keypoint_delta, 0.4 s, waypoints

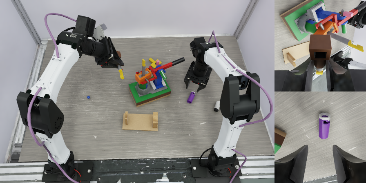R 254 870 536, 7 99 10, 89 -2 -45, 45. L -81 704 550, 63 70 33, 75 -67 -1, 20. Camera 959, -1 86 51, 100 1 0

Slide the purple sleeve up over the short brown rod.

R516516509479500483486503477 L506491498506490500527474509
